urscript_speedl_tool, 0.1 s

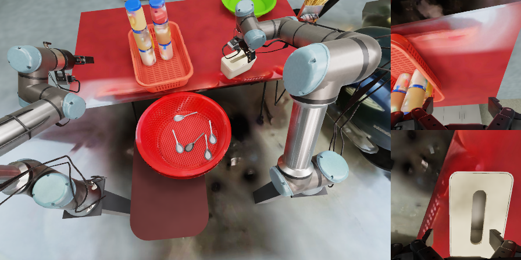R 258 804 835, 22 97 14, -53 0 85, 88. L -501 636 650, 1 71 71, -100 0 1, 88. Camera 928, -1 90 44, 100 1 0

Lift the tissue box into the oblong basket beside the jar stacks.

speedl(in_tool([0.004, 0.001, 0.017, 0.00, 0.00, 0.00]), a=5) # right
rq_move(102) # right
speedl(in_tool([0.000, 0.000, 0.000, 0.00, 0.00, 0.00]), a=5) # left
rq_move(0) # left
